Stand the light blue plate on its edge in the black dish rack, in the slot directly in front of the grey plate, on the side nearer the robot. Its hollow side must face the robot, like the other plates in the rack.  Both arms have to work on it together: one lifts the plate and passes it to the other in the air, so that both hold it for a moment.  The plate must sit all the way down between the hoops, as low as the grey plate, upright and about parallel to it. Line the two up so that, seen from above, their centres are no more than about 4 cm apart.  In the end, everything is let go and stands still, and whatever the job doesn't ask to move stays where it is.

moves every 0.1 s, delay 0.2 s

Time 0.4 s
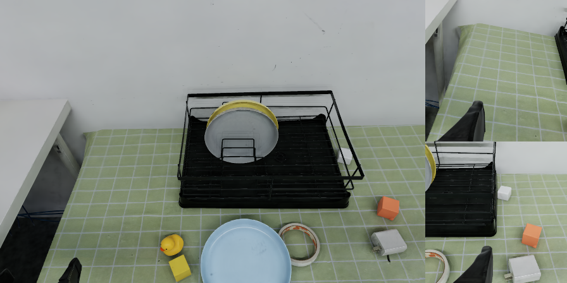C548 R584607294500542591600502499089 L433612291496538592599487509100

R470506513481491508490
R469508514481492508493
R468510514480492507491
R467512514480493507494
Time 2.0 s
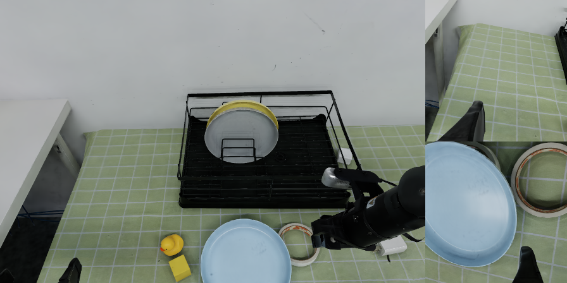C548 R544634309466593515594533506040 L433612291496538592599487509100

R495502499
R496500500
R497500500
R497500499
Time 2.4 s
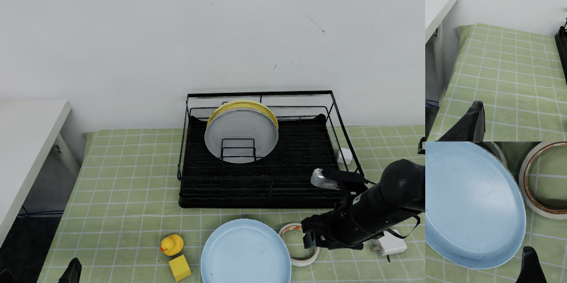C548 R542637310466593510594534505038 L433612291496538592599487509100

R497500499
R498500499
hold
hold
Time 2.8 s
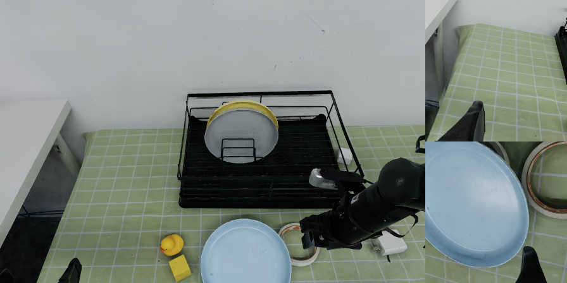C548 R541637310465593509594534505038 L433612291496538592599487509100

hold
R490507495502505501500
R480514490503510503500
R478522484505517502500
R482526482506521501500
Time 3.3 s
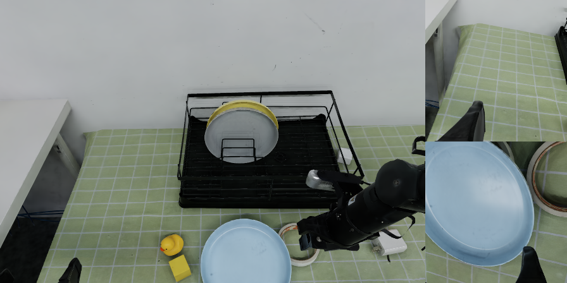C548 R539637308464593509593535505038 L433612291496538592599487509100

R493528485507523499500
R502528488508522497500
R505526496508517497500
R505523501507513498500
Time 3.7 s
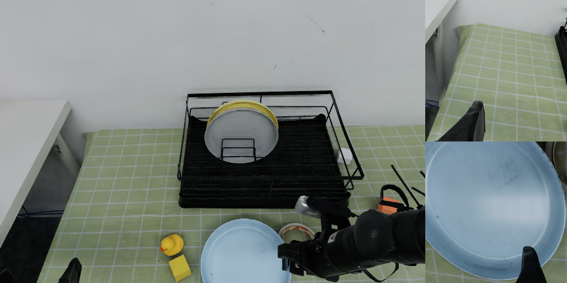C548 R532645302467592521593536490038 L433612291496538592599487509100

R501518504505508500500
R498515504503503501500
R497511503
R497509502501500502500
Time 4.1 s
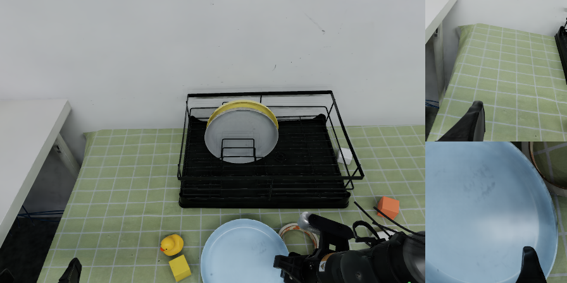C548 R532653302473592530592534478038 L433612291496538592599487509100

R496508504
R495508506
R496505506
R496502506
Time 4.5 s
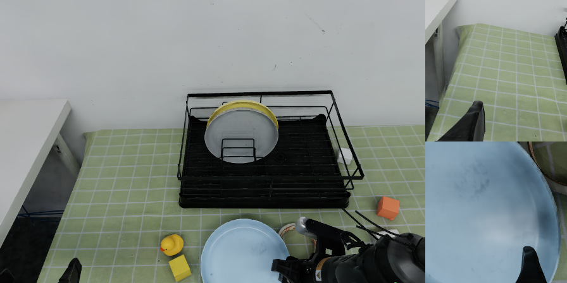C548 R532657301473592529592534478038 L433612291496538592599487509100

R497500506
R498499505
R498498504502500501462
R498498504502500501462
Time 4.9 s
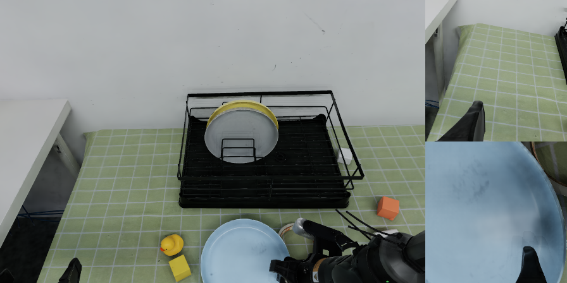C548 R531659302473592529591534478038 L433612291496538592599487509100

R499498504502500501478
R499498503
R499498503
R500498503
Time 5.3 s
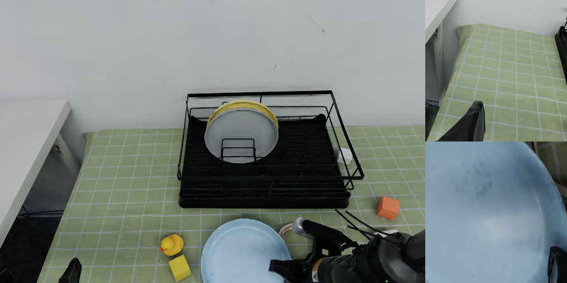C548 R531659302473592529592534479004 L433612291496538592599487509100

R500499502
hold
hold
hold
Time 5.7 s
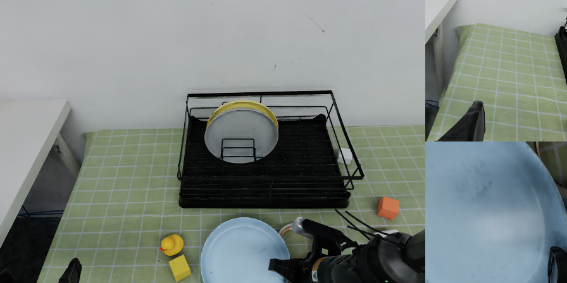C548 R531658303472591530591535479004 L433612291496538592599487509100

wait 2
R496493497499499501498
R493486494498498502498
R489470490496498503498 L505493504500501494495
R486458486495497503498 L510485508500501488495
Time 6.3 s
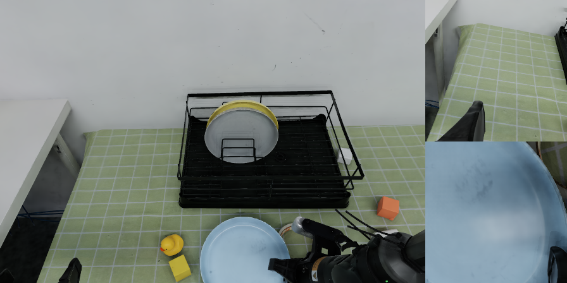C548 R531658303472591531591535479004 L433612291496538592599487509100

R491444487498496502498 L516476515500501481492
R497435489501497500498 L519468520501501477494
R503435503508497501498 L521466524501500474492
R505439515514496502498 L521467525501499474495
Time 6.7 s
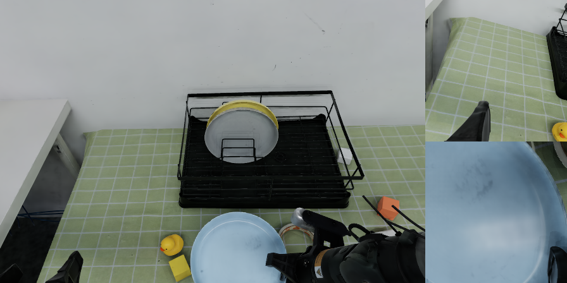C548 R527644299467591527590538480004 L436609293501541591597476510092

R499452527517494505498 L520469526500498474493
R493463535519492507498 L520470526500498474495
R489469540522491507498 L520471526499497474492
R485469543524491508498 L520472526499497474494
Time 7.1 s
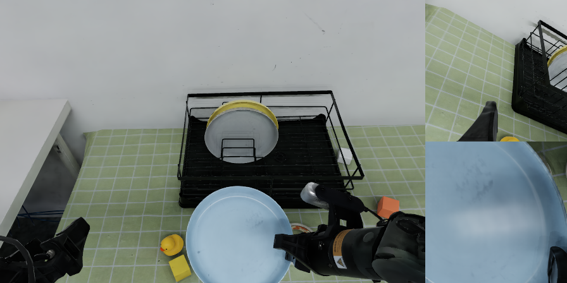C548 R528627303463585537590543491004 L442600300512541590586450511083

R483469544525493507498 L520473526498497475492
R484471545525493505498 L521474526498496475495
R485473544526494503498 L521475526497496475493
R487474545527497502498 L521476526497496475495
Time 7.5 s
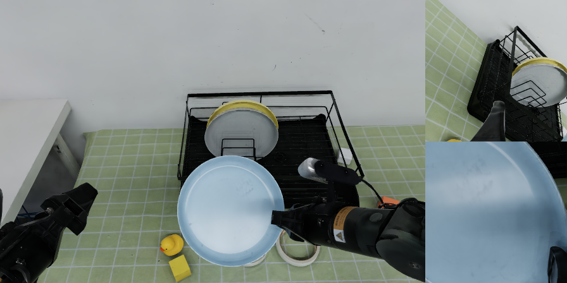C548 R524619316453572551586549511004 L449592308520540589569429516073

R488474545527499501498 L521477526496495475492
R489473545527500499498 L521478526496495475494
R490474545526502498498 L521479526495495475492
R491474544526503497498 L521479525495495475495
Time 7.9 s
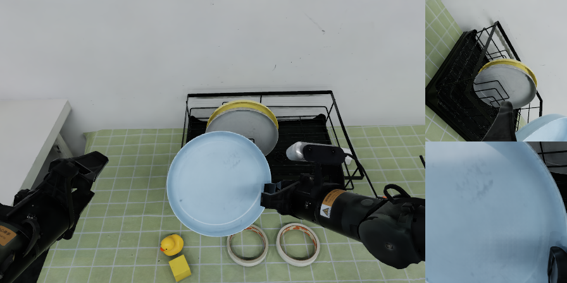C548 R519614328449556565585544529004 L456586316526539588546415523064

R491476543526504496498 L520480525495494476493
R491476542526505494498 L520481525495494476494
R491476540525506493498 L521483525495494476492
R491477537524507492498 L521483525494494476495
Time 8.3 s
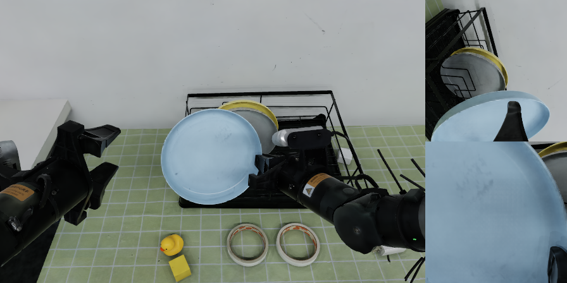C548 R517609341452539578587530538004 L462580324531537587521408532054

R493479534523508492498 L520485524494494477493
R494481531521508492498 L519485523494495478494
R496483524518507493498 L517488519495495482492
R497485519515507495498 L515490517496496485494
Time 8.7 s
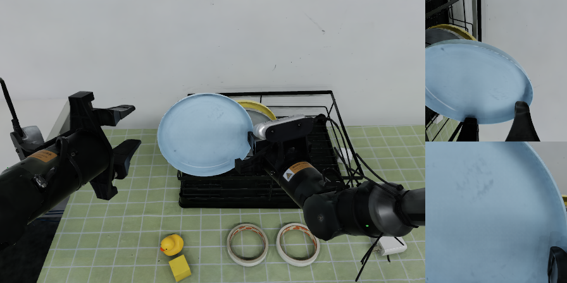C548 R514606353461524589592510538004 L469577332535536586495409540045

R498487512510505498498 L510493510498498490500
R498488507506503500498 L506495506499499495500
R498489504503501502498 L503496503
R498489502503501502498 L503496503
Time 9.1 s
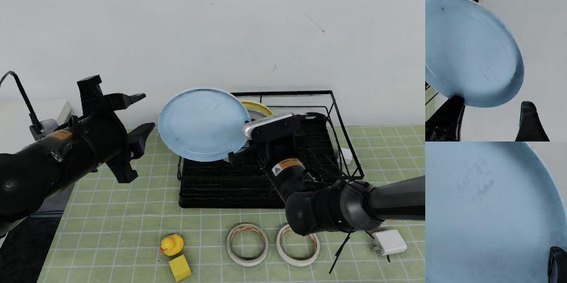C548 R514605358467515593594497534004 L472575336536536586480413544038

R498490502502501502498 L503496502
R498490502502501502498 L502496502
R498492502 L502497501
R499494501 L502499501
